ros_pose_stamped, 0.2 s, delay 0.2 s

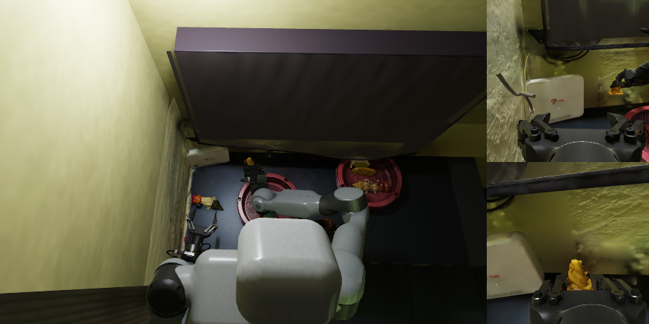R 563 23 134, 78 22 -58, 16 -98 -14, 37. L 298 208 204, 95 -16 -26, -16 -99 -1, 89. Camera 18 21 1540, 36 2 -93, 3 -100 -1
right_pose: {position: {x: 0.5630, y: 0.0228, z: 0.1343}, orientation: {x: -0.888, y: -0.042, z: -0.446, w: 0.100}}
right_gripper: {position: 0.0372}
left_pose: {position: {x: 0.2984, y: 0.2083, z: 0.2044}, orientation: {x: 0.790, y: -0.068, z: 0.608, w: 0.046}}
left_gripper: {position: 0.0894}

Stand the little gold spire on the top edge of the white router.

right_pose: {position: {x: 0.5568, y: 0.0730, z: 0.1585}, orientation: {x: -0.883, y: -0.081, z: -0.447, w: 0.120}}
right_gripper: {position: 0.0000}
